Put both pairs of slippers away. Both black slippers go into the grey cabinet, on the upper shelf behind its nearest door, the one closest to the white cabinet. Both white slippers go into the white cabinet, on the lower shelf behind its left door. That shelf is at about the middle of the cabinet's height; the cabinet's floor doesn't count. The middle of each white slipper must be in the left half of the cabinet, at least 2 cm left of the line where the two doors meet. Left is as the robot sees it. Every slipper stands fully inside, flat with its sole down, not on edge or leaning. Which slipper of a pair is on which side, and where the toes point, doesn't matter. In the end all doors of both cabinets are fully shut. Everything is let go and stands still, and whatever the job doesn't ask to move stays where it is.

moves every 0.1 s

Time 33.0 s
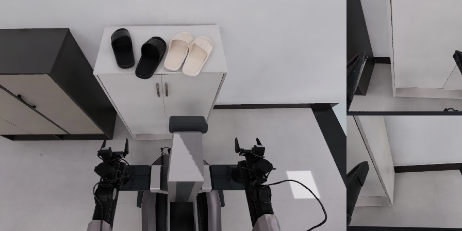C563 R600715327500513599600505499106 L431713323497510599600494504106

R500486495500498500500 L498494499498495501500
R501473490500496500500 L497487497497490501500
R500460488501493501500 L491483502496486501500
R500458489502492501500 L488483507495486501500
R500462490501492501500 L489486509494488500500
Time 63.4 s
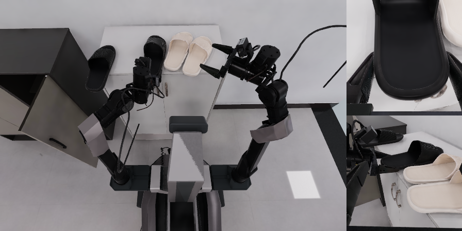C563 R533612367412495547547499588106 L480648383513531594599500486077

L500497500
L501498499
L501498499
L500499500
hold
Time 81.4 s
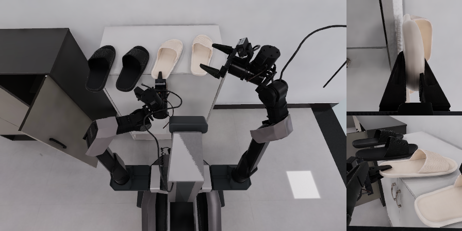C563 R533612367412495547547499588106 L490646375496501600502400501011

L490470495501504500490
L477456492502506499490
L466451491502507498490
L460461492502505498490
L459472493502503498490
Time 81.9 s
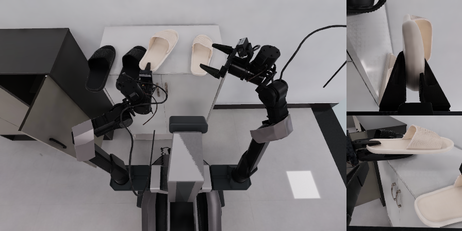C563 R533612367412495547547499588106 L478629371506499600503400499011

L463481493501503499490
L477488496
L475490494501501499490
L471492492500503500490
L461491489
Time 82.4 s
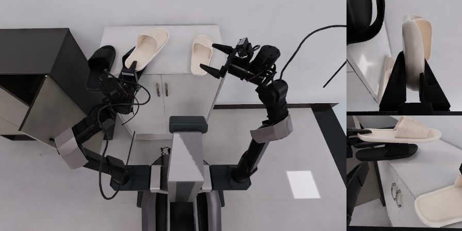C563 R533612367412495547547499588106 L466624368512499599503400499011

L470490491
L473493489501500498490
L473497486
L465498482
L473494486
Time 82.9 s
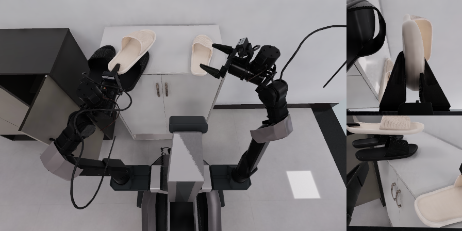C563 R533612367412495547547499588106 L454622363514499599502400499011

L475495484
L476498480499500500490
L470500475
L477495481
L475497481501495499490
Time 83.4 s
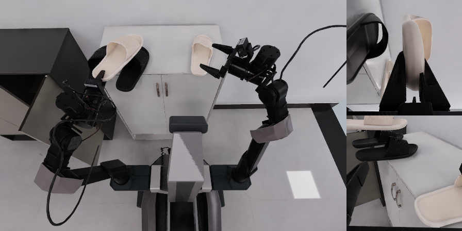C563 R533612367412495547547499588106 L442621353512500599501400500011

L476500478
L473501472
L485498476501504498490
L481501477500499499490
L478502475499496499490
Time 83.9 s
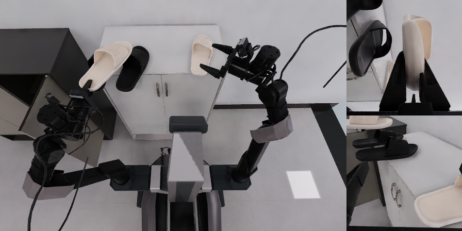C563 R533612367412495547547499588106 L432622343510501599501400501011

L477503473499496500490
L477500469501495499490
L480502466501495499490
L482503468501494500490
L485503467501492500490
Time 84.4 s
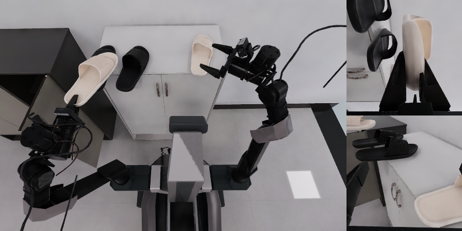C563 R533612367412495547547499588106 L423624328502501600501400501011

L488505465500492499490
L488505466500491499490
L491504464501491500490
L494505463501490500490
L495505465501490500490
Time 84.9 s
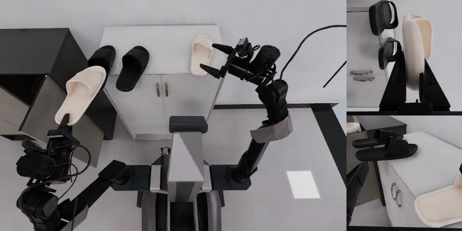C563 R533612367412495547547499588106 L419627312488502599501400502011

L496505466501491500490
L498505468501492499490
L499505472501493499490
L500503477501494500490
L501503483501495500490
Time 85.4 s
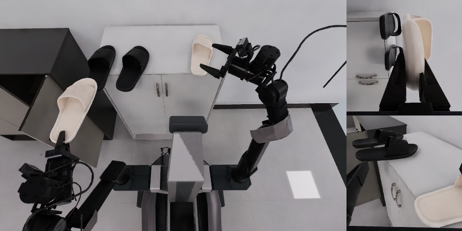C563 R533612367412495547547499588106 L418629299477501597501400502011

L501502486501496500490
L501502488501497500490
L501502490501497500490
L501501492
L500502492500497500490
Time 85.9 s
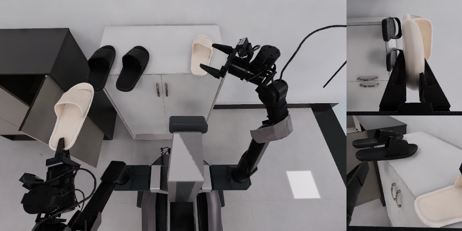C563 R533612367412495547547499588106 L418630294472501596501400501011

L500501492
L501501493500498499490
L501500496
hold
hold
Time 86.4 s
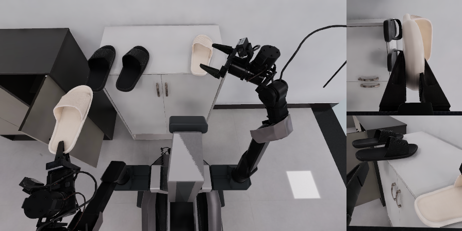C563 R533612367412495547547499588106 L418631291470501595500400501011

hold
L498515502498500500490
L497527504495501501490
L497525502496501501490
L497520503497501500490
L497517503
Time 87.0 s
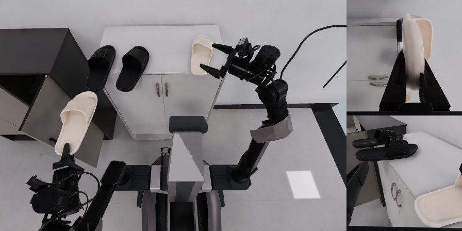C563 R533612367412495547547499588106 L418640293471506596500400506011

L497518503497501500490
L497515503
L498508502
L499506502
L499505503
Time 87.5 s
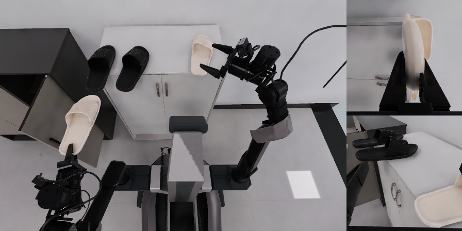C563 R533612367412495547547499588106 L417646294472509596500400509011

L499507503
L499507503
L499506503
L499506503
L499504502
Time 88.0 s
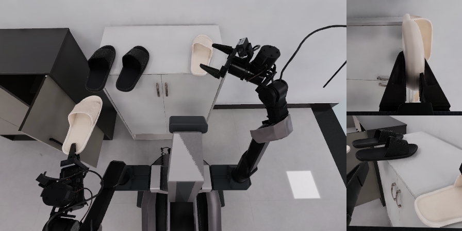C563 R533612367412495547547499588106 L417649296472509596500400509011

hold
hold
L499498500
L499499500
hold
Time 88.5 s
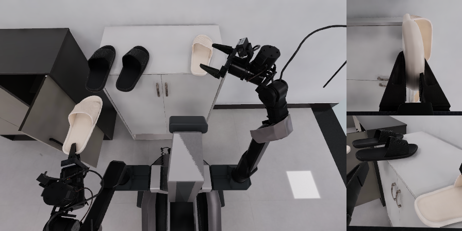C563 R533612367412495547547499588106 L417650296472509596500400509011

hold
L499499506
L499499512
L501500521
L502501528
L502502532
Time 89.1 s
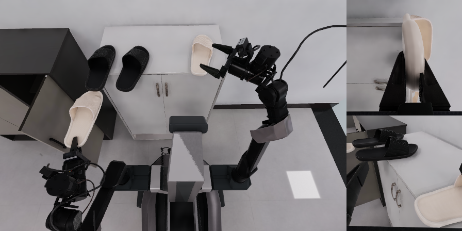C563 R533612367412495547547499588106 L417649303472507596500400507011

L502502533
L502501533
L502500532
L503500532
L503500532
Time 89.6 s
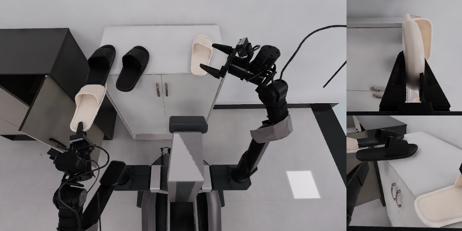C563 R533612367412495547547499588106 L418650318472508596500400508011

L502500521
L501493508502500500490
L500486499505500500490
L500479497508500500490
L500476496509500500490
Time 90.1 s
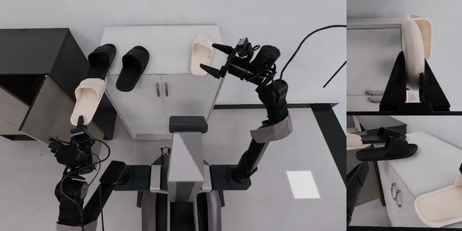C563 R533612367412495547547499588106 L418647322472504596501400505011

L500475496510500499490
L500472496511500499490
L500477496509501499490
L500486497506501499490
L500492498504500499490
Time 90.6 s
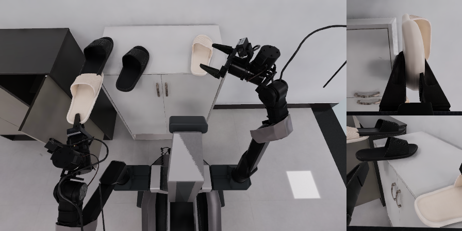C563 R533612367412495547547499588106 L418641321472497596501400497011

L500492498504500499490
L500491498504500499490
L500491498504500499490
L500491498504500499490
L500491498504500499490
L500491498504500499490
L500491498504500499490
L500493498503500499490
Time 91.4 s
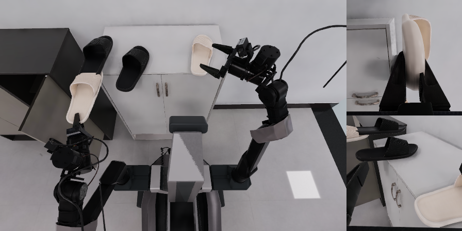C563 R533612367412495547547499588106 L418640321472496596501400496011

L500496498
L500498499
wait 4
R500504501499505499500 L502495502500495500490
R500507502497510498500 L503492505499490500490
R498513499494512497500 L501489507499484500490
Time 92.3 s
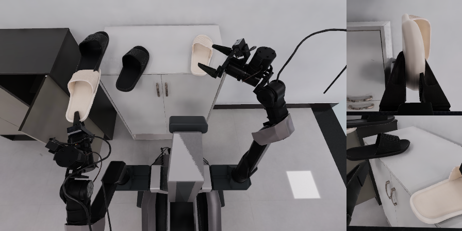C563 R533615370416498554554501584106 L419637321467494594500400493011

R499511496495513497500 L500490509498482500490
R499512495495514497500 L497489509498481501490
R498514496494515497500 L494488508498481501490
R497515495494515497500 L489489509499481500490
R496516495495514497500 L487490510499481500490
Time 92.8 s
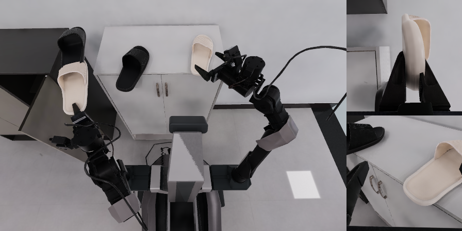C563 R534622371438510578579504561106 L417631326441496580501400496011

R496517495495514497500 L478491511499480500490
R497518495495515497500 L470492511499480500490
R496517495496514497500 L463495509500483500490
R495517496496512497500 L459497507500486500490
R495514496497509498500 L466499506500490499490
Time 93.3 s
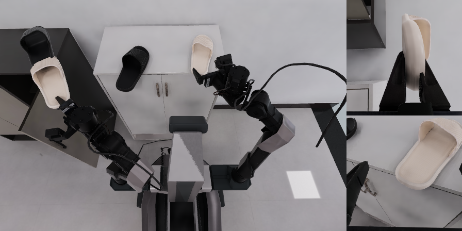C563 R536629370462517591592505538106 L403628330421496562502400496011

R495515497498509498500 L467504507499493499490
R496517497498510497500 L464506506500493500490
R496516497498510497500 L463506504500492500490
R496516497498510497500 L460510498499490500490
R496517497498510498500 L460513497499491499490
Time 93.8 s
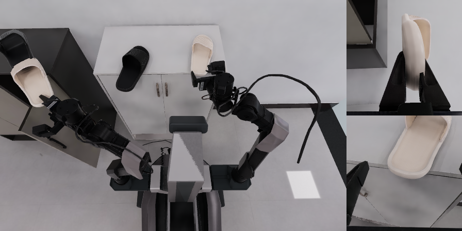C563 R536635370481521596598503518106 L386630332415496553503400496011

R496516497498509497500 L465512498500493499490
R495515504499506497500 L466512489500493500490
R494513511500503498500 L468513483500495500490
R497512514500503499500 L470512479500494500490
R500508509 L470512473500493500490
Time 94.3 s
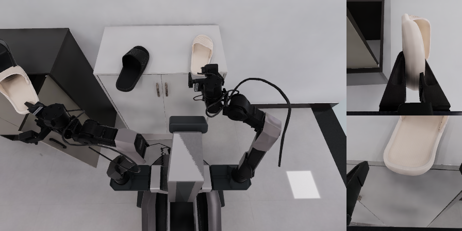C563 R535641372490522597599501510106 L373635328412495548503400496011

R500504503 L472514473500496499490
L475513472500496500490
L475513468500495499490
L477515467
L479514467501498499490
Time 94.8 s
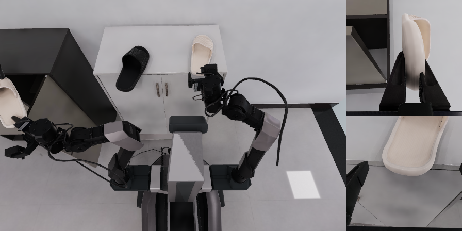C563 R535642373491522597600501509106 L362639315412495547504400497011

L480515464
L481517463501499498490
L482517465501499498490
L483520464501500498490
L484522464502501498490
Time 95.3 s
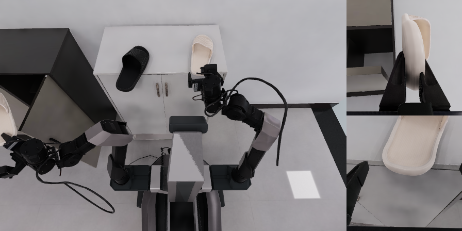C563 R535642373491522597600501509106 L356645301414494551506400497011

L486522466502501497490
L486526467502502496490
L488530469501504497490
L490525476502502497490
L489530484502504496490
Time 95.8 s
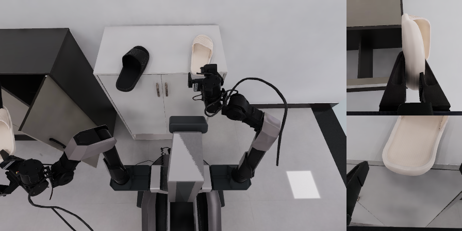C563 R535642373491522597600501509106 L352655290419496559504400499011

L489536491501508495490
L492530494501506495490
L487527502504504495490
L486525515503507497490
L486526520502509496490
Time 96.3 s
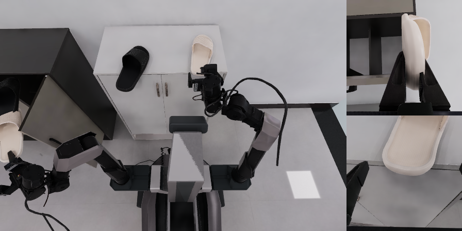C563 R535642373491522597600501509106 L349665292428499569503400502011

L483525521503507495490
L480521523503505497490
L480519524504505497490
L478518524504505496490
L475516525504505497490
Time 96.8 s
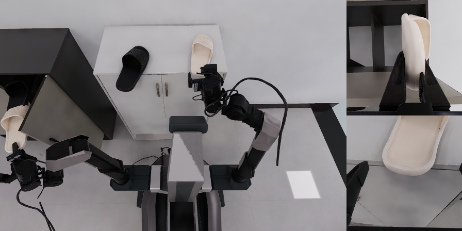C563 R535642373491522597600501509106 L340675305439500579501400500011

L476513524503504498490
L475513524502505498490
L473511524502506498490
L473511522503505497490
L471514520502506496490
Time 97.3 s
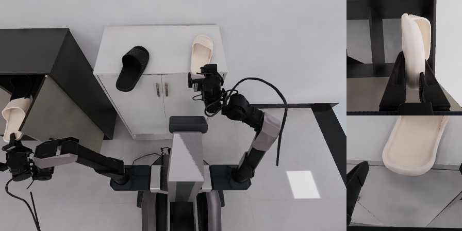C563 R535642373491522597600501509106 L331679316448499585501400499011

L468514519500507497490
L469515517500507497490
L468517514498507497490
L467520512497508497490
L468519509497507497490
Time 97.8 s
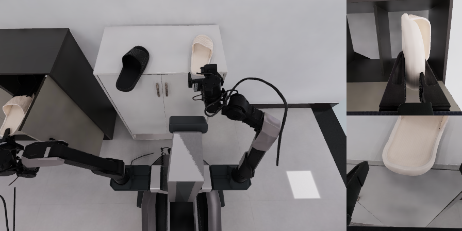C563 R535642373491522597600501509106 L316685325463503593502400503011

L468521509496506497490
L469522510495506497490
L477522515497504497490
L486521518499503496490
L492521521500502496490
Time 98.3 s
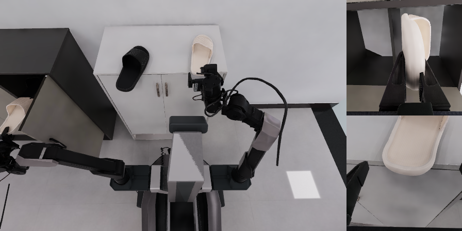C563 R535642373491522597600501509106 L306694331474509596503401510011

L493521521500501497490
L494523514500500496490
L496524508500499496490
L497517503500499496490
L498516501501498497490
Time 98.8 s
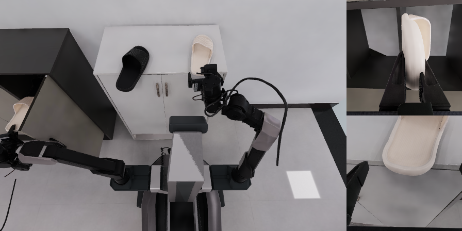C563 R535642373491522597600501509106 L305702336476509597503401510011

L498517500501499497490
L498519499500498496490
L498515500500498495490
L499512500500499496490
L498512500500499496490
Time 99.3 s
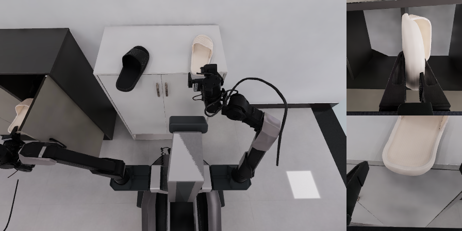C563 R535642373491522597600501509106 L305705336475508597504401510011

L498515500500499496490
L499515500501499496490
L499515501501499496490
L499513501500498496490
L498510500500498496490
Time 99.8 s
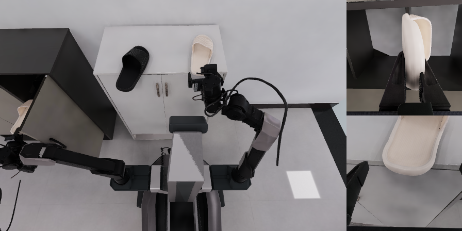C563 R535642373491522597600501509106 L305710336476508597503400509011

L499507500500498496490
L499505500500499497490
L499505500500499496490
L499505500500499497490
L499505500500499497490
L499505500500499497490
L498506500500499496490
L499506500500499496490
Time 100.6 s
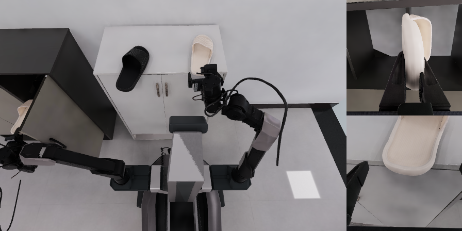C563 R535642373491522597600501509106 L305710336475508597504400509011

L499506500500499496490
L499506500500499496490
L499506500500499496490
L499506500500499496490
R498505510 L498506496500498494490
R496510520 L496505492500498493490
R498512524 L496501485499498496490
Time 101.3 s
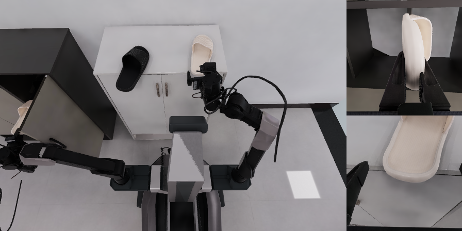C563 R534642376490522597599502510106 L305711336475509597499400509011

R498513523 L496499478498499498490
R499510521 L496496474497499499490
R499509521 L496494475496499499490
R500506514500501499460 L497492475497499499490
R500503507500501499460 L498490474498499499490
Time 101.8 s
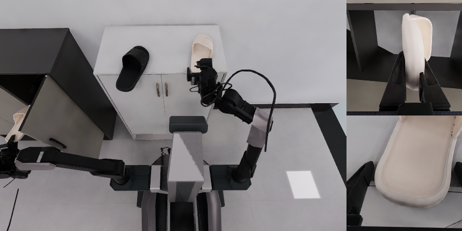C563 R533647385491522597600500510086 L303709324475514596498401514011

R500499501500500500460 L498492473
R500496499500500500460 L498494475498499499490
R500496499500500500460 L499493479
R500496500500500501460 L500490482
R500497500500500501460 L501487485
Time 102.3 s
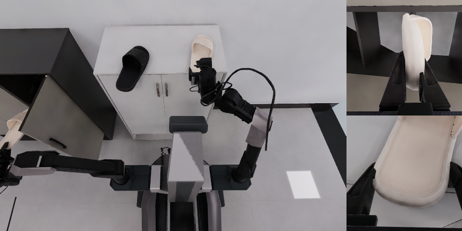C563 R533647385491523597600499510078 L302706315474516595498401516011

R500498500 L501488486
R500498500 L502492497
R500498500 L502496507
R500498500 L502500515
R500498500 L503502519
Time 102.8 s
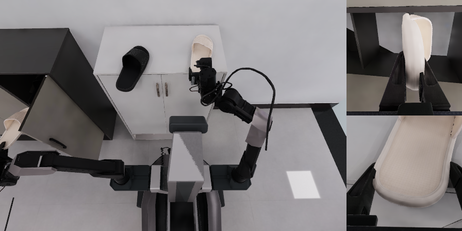C563 R533647385491523597600499510077 L303702315474516595499401516011

R500498500 L504503520501501499490
R500498500 L503503520
R500498500 L503505519502500500490
R501498500 L503506519
R501498500 L503508521502501499490
